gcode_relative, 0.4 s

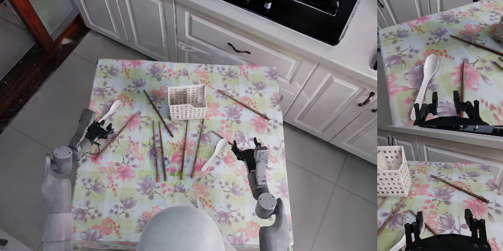R 456 -209 119, 95 16 -27, 17 -99 0, 70. L 535 338 79, 77 -34 -54, -40 -92 0, 27. Camera 39 1 1243, 40 0 -92, 2 -100 1

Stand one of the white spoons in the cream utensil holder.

T2 G91 G1 X13.5 Y21.8 Z-9.9 A2.6 B4.9 C-5.3 S25.6
